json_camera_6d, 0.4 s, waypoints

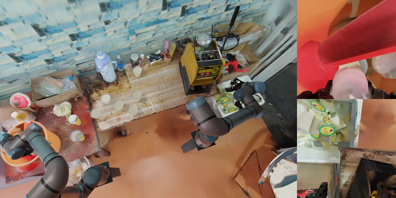R 677 -96 1427, -17 -7 98, -93 33 -14, 88. L -840 386 1277, 11 52 85, 78 -58 25, 62. Camera 1511, 0 -38 -93
{"right": {"position": [0.677, -0.096, 1.427], "rotation": [0.313, 0.942, 0.118, -0.935, 0.328, -0.138], "gripper": 0.088}, "left": {"position": [-0.840, 0.386, 1.277], "rotation": [-0.622, -0.629, 0.466, 0.775, -0.580, 0.251], "gripper": 0.062}}

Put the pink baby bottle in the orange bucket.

{"right": {"position": [0.677, -0.096, 1.427], "rotation": [0.313, 0.942, 0.118, -0.935, 0.328, -0.139], "gripper": 0.088}, "left": {"position": [-0.839, 0.389, 1.281], "rotation": [-0.623, -0.628, 0.466, 0.774, -0.582, 0.251], "gripper": 0.078}}
